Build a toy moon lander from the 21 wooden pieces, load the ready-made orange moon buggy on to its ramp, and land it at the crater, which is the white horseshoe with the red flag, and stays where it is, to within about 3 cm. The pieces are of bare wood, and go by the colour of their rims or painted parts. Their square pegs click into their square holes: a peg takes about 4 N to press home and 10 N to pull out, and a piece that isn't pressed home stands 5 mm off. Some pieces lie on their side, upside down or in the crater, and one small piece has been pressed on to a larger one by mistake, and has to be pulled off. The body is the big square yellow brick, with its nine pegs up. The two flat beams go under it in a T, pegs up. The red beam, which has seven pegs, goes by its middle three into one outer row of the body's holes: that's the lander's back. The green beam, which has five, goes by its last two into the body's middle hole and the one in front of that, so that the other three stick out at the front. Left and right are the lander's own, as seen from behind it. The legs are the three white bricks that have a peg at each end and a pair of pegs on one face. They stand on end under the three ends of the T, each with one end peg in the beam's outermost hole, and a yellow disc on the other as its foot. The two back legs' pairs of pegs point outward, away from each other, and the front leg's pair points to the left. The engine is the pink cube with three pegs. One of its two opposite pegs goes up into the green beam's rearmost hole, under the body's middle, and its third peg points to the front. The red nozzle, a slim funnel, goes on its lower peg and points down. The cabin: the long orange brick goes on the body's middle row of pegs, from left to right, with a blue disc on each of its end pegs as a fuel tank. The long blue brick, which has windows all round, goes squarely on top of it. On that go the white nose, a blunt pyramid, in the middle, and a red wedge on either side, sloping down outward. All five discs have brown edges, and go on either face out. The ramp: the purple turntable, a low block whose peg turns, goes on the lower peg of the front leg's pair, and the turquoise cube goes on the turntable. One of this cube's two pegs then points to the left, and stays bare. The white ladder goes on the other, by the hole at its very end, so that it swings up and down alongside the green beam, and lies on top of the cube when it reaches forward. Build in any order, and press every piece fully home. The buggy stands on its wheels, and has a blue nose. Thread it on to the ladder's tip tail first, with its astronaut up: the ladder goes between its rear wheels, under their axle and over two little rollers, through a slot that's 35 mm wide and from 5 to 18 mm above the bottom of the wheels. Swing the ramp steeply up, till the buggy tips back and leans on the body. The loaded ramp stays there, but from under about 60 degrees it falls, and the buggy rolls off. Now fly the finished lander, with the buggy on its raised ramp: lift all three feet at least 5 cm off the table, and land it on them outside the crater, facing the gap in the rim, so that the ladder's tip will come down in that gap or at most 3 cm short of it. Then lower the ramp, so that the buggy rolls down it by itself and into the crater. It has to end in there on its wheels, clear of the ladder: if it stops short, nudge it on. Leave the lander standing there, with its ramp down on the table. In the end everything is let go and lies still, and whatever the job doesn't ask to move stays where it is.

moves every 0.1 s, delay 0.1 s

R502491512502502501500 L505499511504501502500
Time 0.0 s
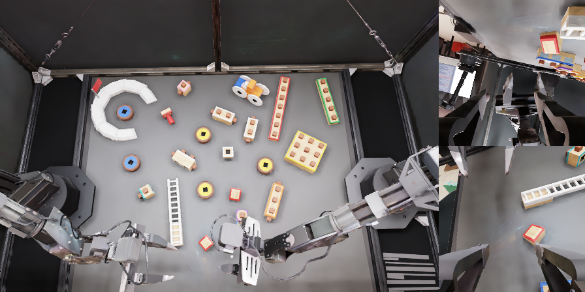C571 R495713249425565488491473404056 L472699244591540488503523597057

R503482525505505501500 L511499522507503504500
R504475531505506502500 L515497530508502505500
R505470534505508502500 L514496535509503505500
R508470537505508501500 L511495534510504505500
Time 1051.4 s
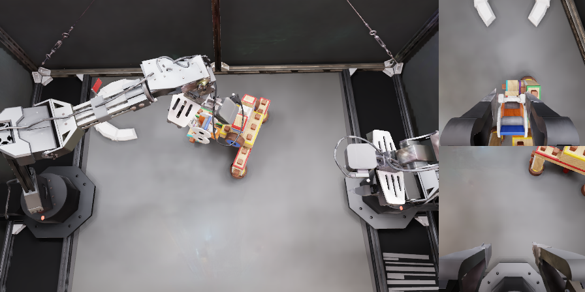C571 R570677291457590494504496400050 L475680336475596512538498593031

R498506499500500497500 L493498503499500497500
R498506499499500497500 L489498504498500496500
R498505499499500497500 L488499504498500495500
R498505499499500497500 L486500505498500495500
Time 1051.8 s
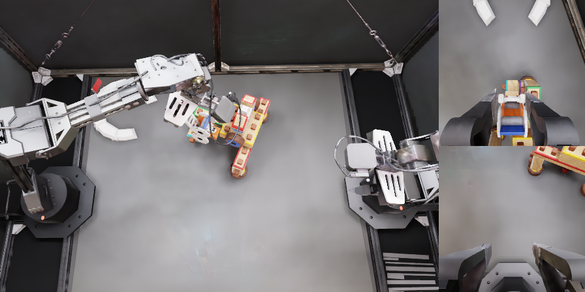C571 R570677291457590494504496400050 L473680336478597511538498593031

R498506499499500497500 L485501505498500495500
R498506499500500497500 L482503508497500495500
R498506500500500497500 L480504508497500495500
R498506500500500497500 L479506508497500494500
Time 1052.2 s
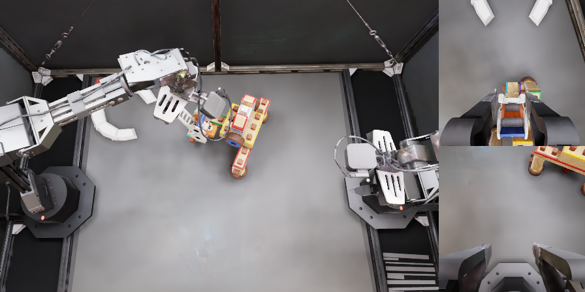C571 R570677291457590494504496400050 L469681338485598509538498593031

R498506499499500497500 L478508509497500493500
R498505499500500497500 L476512509496500492500
R498504500 L474515511496500491500
R498506499499500497500 L475518509495500491500
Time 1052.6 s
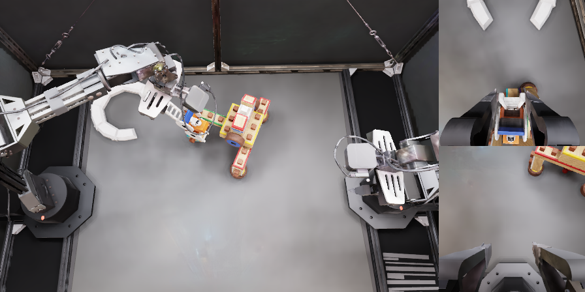C571 R570677291457590494504496400050 L463684340492600506538498593031

R498505499 L476519509495500490500
R499506499499500496500 L477521508495500491500
R498505500500500497500 L478522508495500491500
R498506500500500497500 L479525507495499490500
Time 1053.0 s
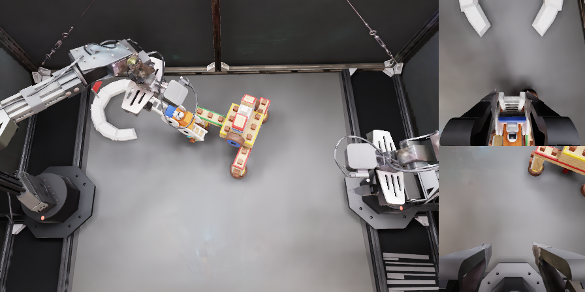C571 R570677291457590494504496400050 L453691344505600500537498593031

R498505499500500497500 L482526506495499490500
R498505499499500497500 L483527506495499490500
R498506499499500497500 L485527505495500490500
R498506500499500497500 L486531503494500491500
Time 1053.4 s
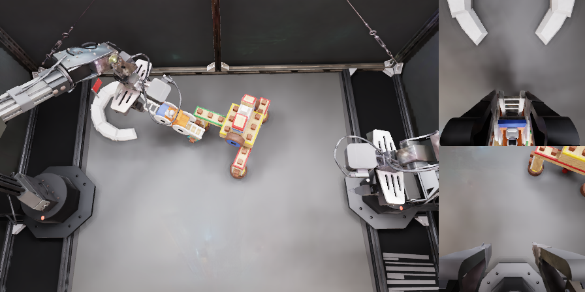C571 R570677291457590494504496400050 L447699347518598495537498593031

R498506500500500497500 L487535502494499491500
R498505500500500497500 L489536500494499491500
R498505500 L491537499493499491500
R498505499499500497500 L494535498493499491500
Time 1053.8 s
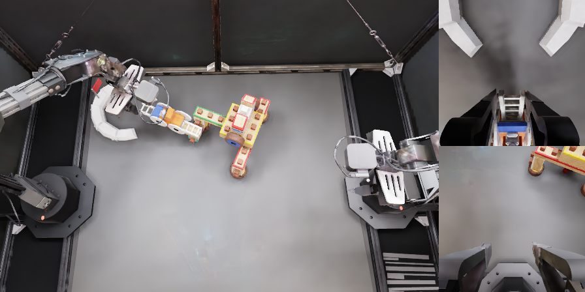C571 R570677291457590494504496400050 L443709349530595491537497593031

R498505500500500497500 L496532497493499492500
R498505500500500497500 L498522497495499494500
R498506500499500497500 L499519496496500496500
R498506499499500497500 L499518495496500496500
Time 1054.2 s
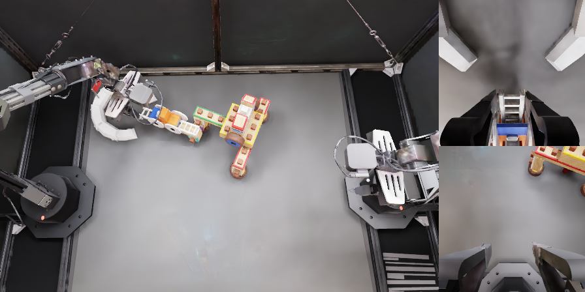C571 R570677291457590494504496400050 L442717349538591487536498593031

R498506499500500497500 L500518496496500496500
R498506500500501497500 L499515495496499497500
R499506500500500496500 L500513496497499498500
R498506499499500497500 L500512496497499497500
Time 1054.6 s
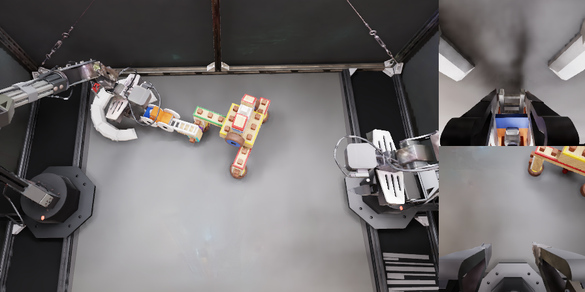C571 R570677291457590494504496400050 L441722349542589485536498593031

R499506498499500497500 L500513495497500497500
R498505500499500497500 L500513496497500497500
R499506499499500496500 L499511495497500499500
R499506499500500496500 L499507495
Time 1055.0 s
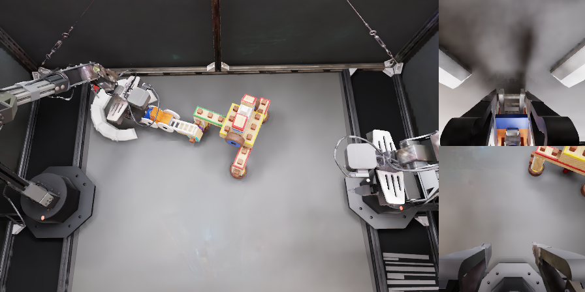C571 R570677291457590494505496400050 L442724349546588484536498593031

R498505500 L500505495
R498506500500500497500 L499505495
R498506499499500497500 L499505496
R498505499499500497500 L499505496
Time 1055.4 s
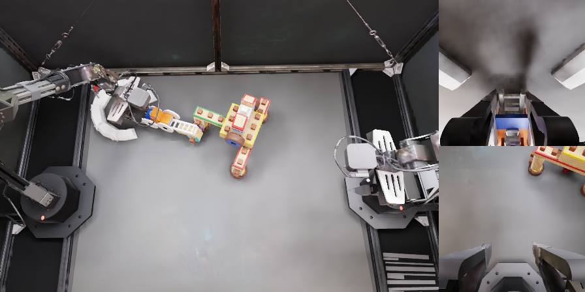C571 R570677291457590494505496400050 L442725349546588484536498593031

R498506499499500497500 L500505496
R498506499500500497500 L500504496
R498505500500500497500 L499504495
R498506500500500497500 L498505496
R498506500499500497500 L500504496
R498505499499500497500 L499504497
R499506500500500496500 L499504497
R499506499500500496500 L500504496
R498505500500501497500 L499504496
R498505499499501497500 L499504494
R498505499499500497500 L499504496
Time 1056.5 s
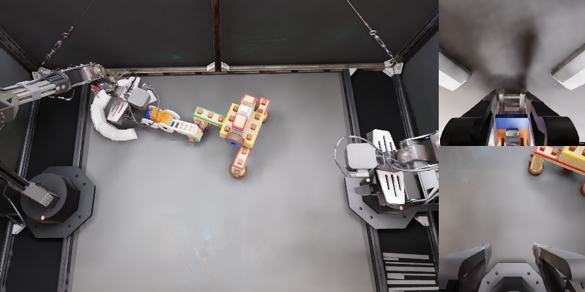C571 R570677291457590494504496400050 L442725349546588484536498593031

R498505499 L499504496
R498506499499500497500 L500504496498500500525
R498506499499500497500 L499504496498500500525
R498506499499500497500 L500504496498500500516
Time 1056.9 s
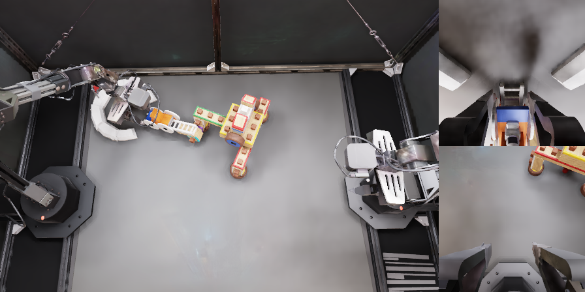C571 R570677291457590494504496400050 L442725349546588484536498593046

R498505500500500497500 L499504496
R498506500500500497500 L499504496
R498505500500500497500 L499503496
R498505500500500497500 L500504496
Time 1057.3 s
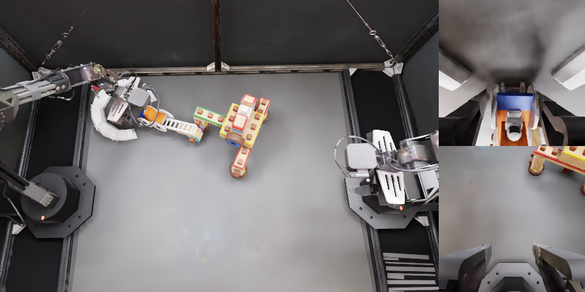C571 R570677291457590494504496400050 L442725349546588484536498593055

R498506500500500497500 L500504495
R498505499 L499504495
R498506500499500497500 L501489499500500500500
R498505499499500497500 L502474501500500499500
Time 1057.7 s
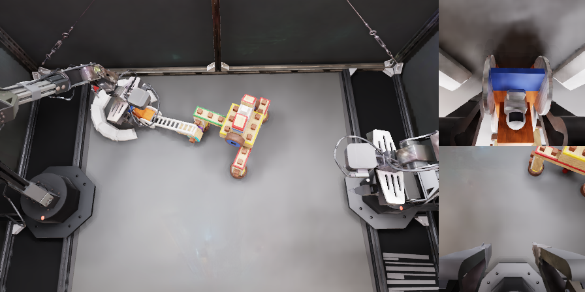C571 R570677291457590494504496400050 L442725349545588484536498593055

R498505499500500497500 L504465501
R498505500500500497500 L503464502
R498506499499500497500 L503466501
R498506499500500497500 L503466500
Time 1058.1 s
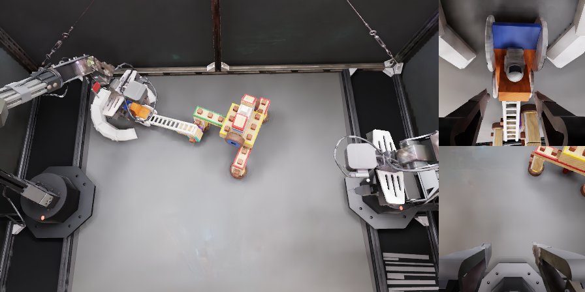C571 R570677291457590494504496400050 L442715349546588484536498593055

R498506499499500497500 L503465500
R498505500499500497500 L503466499
R498506500500500496500 L503477499
R499506500500501496500 L503489499
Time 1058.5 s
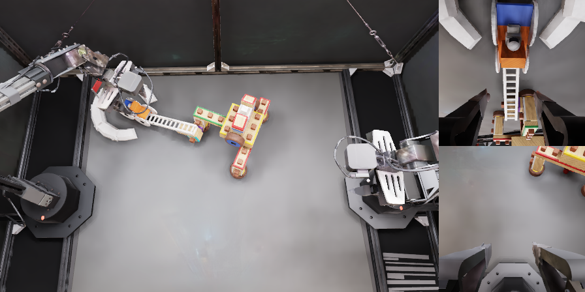C571 R570677291457590494505496400050 L441704349546588485536498593055

R498506499500500497500 L503496499
R498506499499500497500 L504496500
R499506499499500497500 L503497499
R498506499499500497500 L504497500
R498505499499500497500 L503498500
R498505500500500497500 L504497500
R498505500500500497500 L503497500
R498506500500500497500 L504497500
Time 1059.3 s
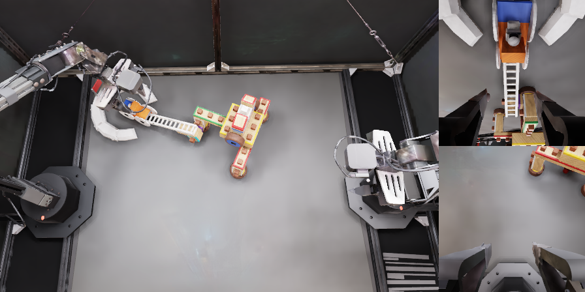C571 R570677291457590494505496400050 L441702349546588485536498593055

R498505500499500497500 L503497500
R498506500499500497500 L504497500
R498505500500501497500 L503498499
R498505499500500497500 L503497500
R499506499499500496500 L504497500
R499506499499500496500 L503498500
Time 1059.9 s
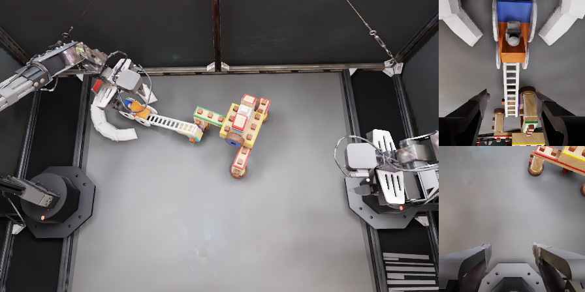C571 R570677291457590494504496400050 L441702349546588485536498593055

R498505499500500497500 L503498500
R498506500500500497500 L503497500
R498505499499500497500 L503498500
R497505499 L503498499
R498506499499500497500 L503497500
R498506500500500497500 L503498500
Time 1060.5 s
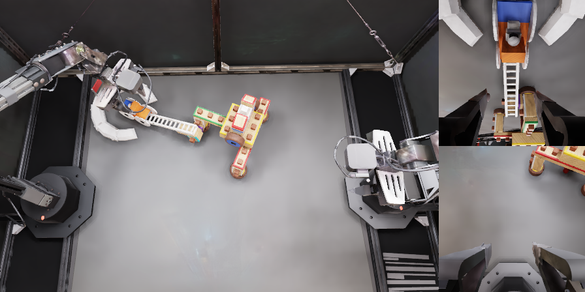C571 R570677291457590494505496400050 L441702349546588485536498593055

R499506500500501496500 L503497500
R498505500500501497500 L504503499501501504460
R498506499499500497500 L503508498502503509460
R498506499499500497500 L503511498503504512460
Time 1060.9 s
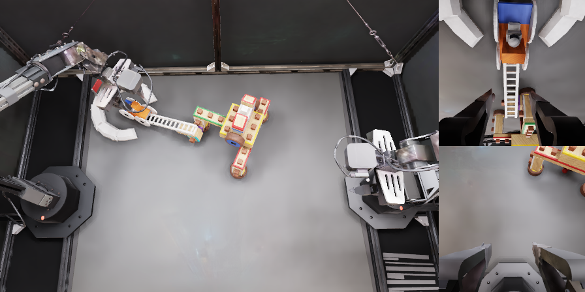C571 R570677291457590495504496400050 L441703349543589485536498593033

R498506499499500496500 L503512499504504513477
R498505499499500497500 L503512501505503512493
R498506500500500497500 L503513503506503512500
R497505500 L502516501504503508500
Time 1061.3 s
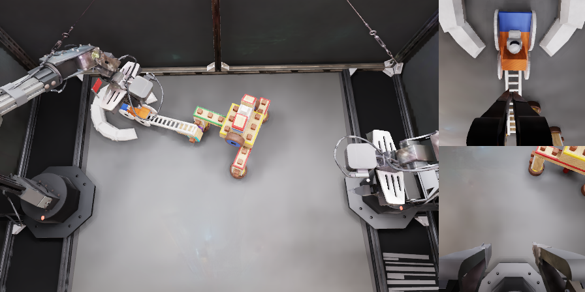C571 R570677291457590494504495400050 L441706349528595488539500592000

R498506500500500497500 L501517499502502504500
R498506500500500497500 L500516498
R498505499499500497500 L499517494
R499506499499500497500 L499515494
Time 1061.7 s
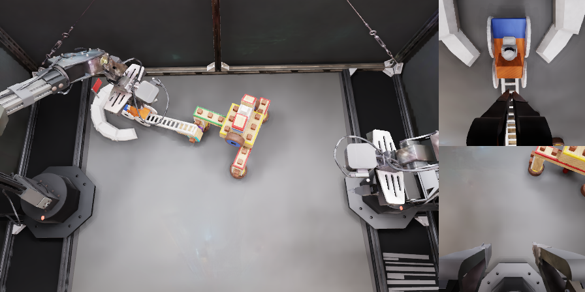C571 R570677291457590494504496400050 L442710350524597492540498591000

R498505500500501497500 L499514494498501502500
R498505500500500497500 L500514495498502502500
R498506500500500497500 L500515494498502502500
R499506499499500497500 L500513493
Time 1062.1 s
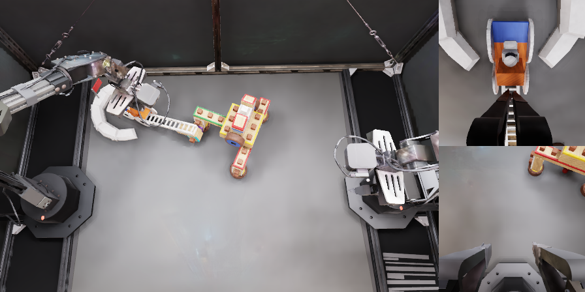C571 R570677291457590494504496400050 L441713350523597492540498592000

R498505499499500497500 L499510493
R498505499500500497500 L499507494
R498506500500500497500 L499506495
R498505499499500497500 L499507494
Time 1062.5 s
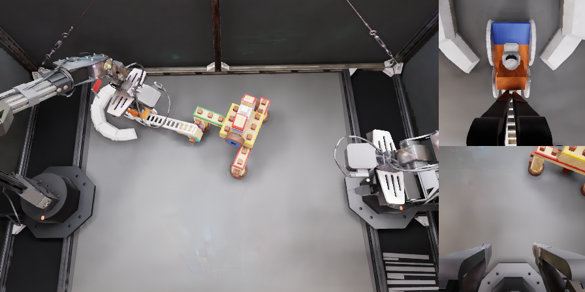C571 R570677291457590494504496400050 L441715350523597492540499591000

R498505499499500497500 L499507494
R498505500500500497500 L500506495
R498505499500500497500 L499506494
R498506500500500496500 L500505495
R498505499499500497500 L501505495
R498506499499500497500 L500506495
R498506500499500497500 L500506495
R498505499500500497500 L500506495
R498505500500500497500 L499505494
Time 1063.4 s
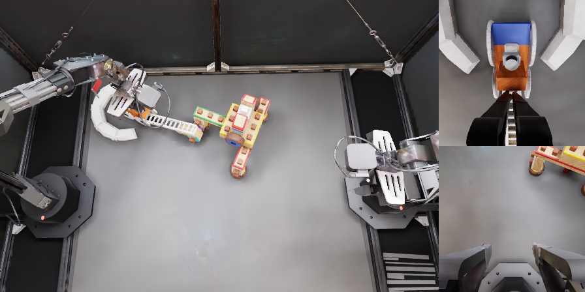C571 R570677291457590494504495400050 L441715350523597491540499591000

R498505500500500497500 L500505495
R499506499499500496500 L500505496
R498505499499500497500 L500505495
R498505500499500497500 L500505495
R498505499500500497500 L496502498499501500500
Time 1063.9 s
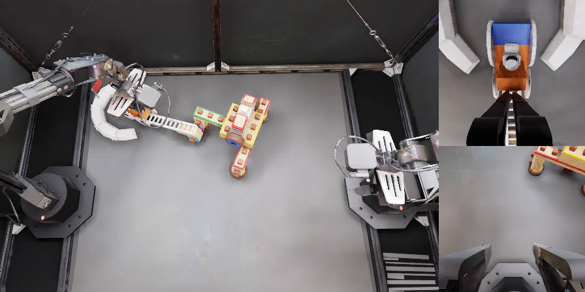C571 R570677291457590494504496400050 L441715350523597491540499591000

R498505500500501497500 L493500500500500500500
R498505500500501497500 L491502501
R498505499499500497500 L490501503
R498506498499499497500 L489502501
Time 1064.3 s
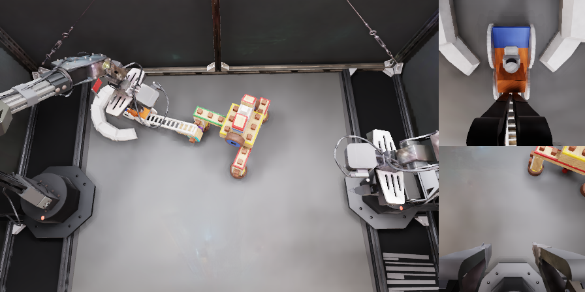C571 R570677291457590495504496400050 L440715350523597492541498591000

R498505499499500497500 L490502501
R498505499500500497500 L490502501
R498506500500500497500 L490503501
R498506500500500497500 L490502501
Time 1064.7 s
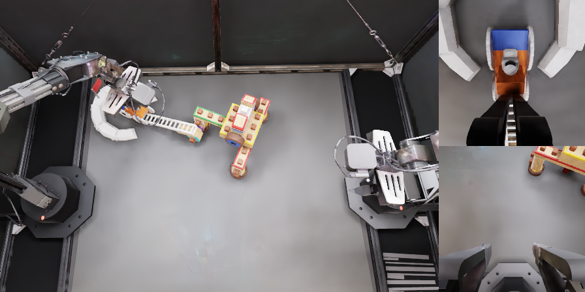C571 R570677291457590494504496400050 L437715352523597492540498591000

R498506500499500497500 L490502501
R499506499499500496500 L490502501
R499505499499500497500 L489503501
R499505500500500497500 L490502500
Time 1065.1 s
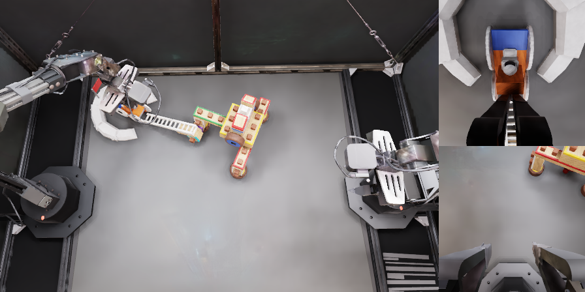C571 R570677291457590494505496400050 L435715353523597493541497591000

R498505499500500497500 L490502500
R498506499500500497500 L490503500
R498506500499500497500 L489504499
R498505499499500497500 L490503500
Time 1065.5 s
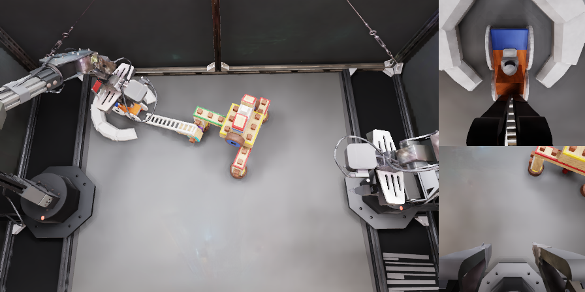C571 R570677291457590494505496400050 L432715354523597493540497591000

R498506499499501497500 L490502501
R498506499499500497500 L489502500
R498506499499500496500 L490502500
R498506500500500497500 L490502500
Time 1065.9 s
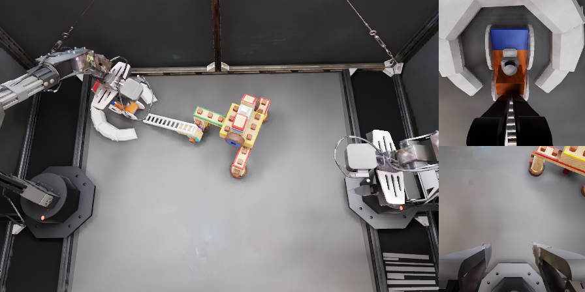C571 R570677291457590494505496400050 L430715355523597493540497591000

R498504500 L490503500
R498506500500501497500 L493502499
R499505500499501497500 L495503498
R499506499499500496500 L497502497
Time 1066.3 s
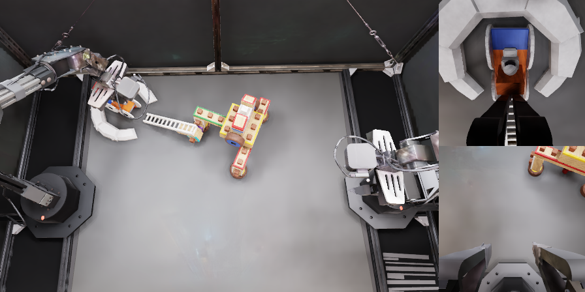C571 R570677291457590494504496400050 L427715356523597493540497591000

R499506499499500496500 L497502496
R498505499500500497500 L498503496
R498506499500500497500 L497503497
R498505499499500497500 L498503497
R498506499499500497500 L498502497
R498506499499500496500 L498502497
R498505499499500497500 L498502496
R498505500500500497500 L498503497
R498505500500500497500 L498503496
R498506500499500497500 L498502497
R498506500500500497500 L498503496
R498505500500500497500 L498502497
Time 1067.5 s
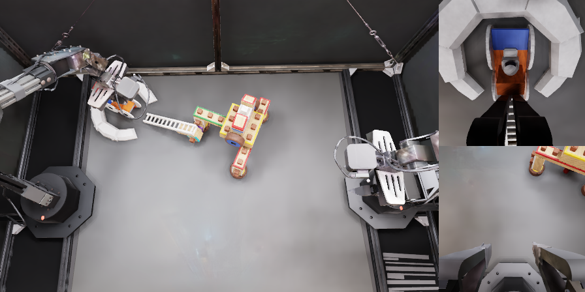C571 R570677291457590494505496400050 L427715356523597493540497591000

R498505500500500497500 L498502497
R498505500500501497500 L502490498500500500500
R498505500500500497500 L507480499501501499500
R498506500499501497500 L514468492501500499500
R498506499499500497500 L518464485501499500500
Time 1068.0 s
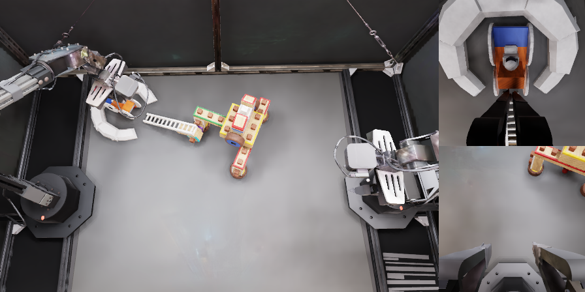C571 R570677291457590494504496400050 L428711356523597493540497592000

R498506499499500497500 L520468474501498501500
R498505499500500497500 L519474468501498502500
R498506499499500497500 L515481469
R499505499499500497500 L512484467500498501500
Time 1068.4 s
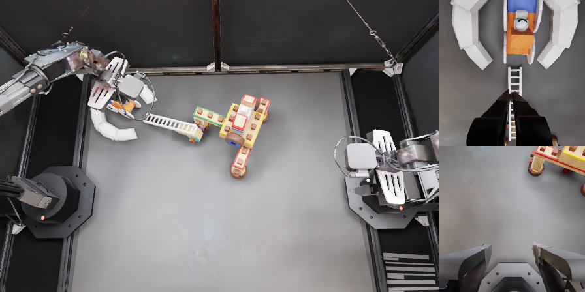C571 R570677291457590494504496400050 L434700349522597496537496593000

R499506500500500496500 L511485464500497501500
R498506500500500497500 L511485465500497501500
R498505499499500497500 L509486463500497501500
R498506500500500497500 L508486462501496501500
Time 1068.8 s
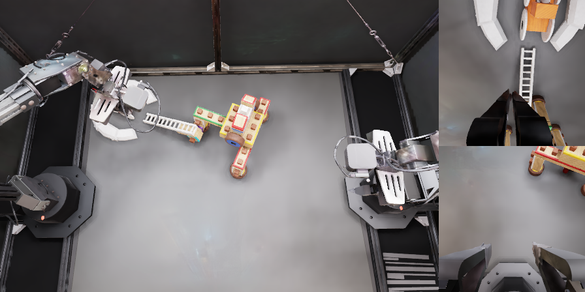C571 R570677291457590494504496400050 L438693338522597498532495595000

R498505500500500497500 L506488463501497501500
R498506499500500497500 L505488462500497500500
R498505499499500497500 L502488460500496500500
R498506499499500497500 L501488462500495499500
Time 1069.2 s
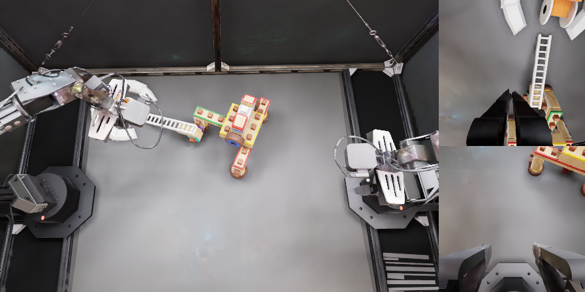C571 R570677291457590494504496400050 L441687326523597501526493596000

R498506500499500497500 L498490461500496499500
R498505500500500497500 L496490461500496499500
R498506499499500497500 L494491462499495499500
R498506500500500497500 L492492462499495498500
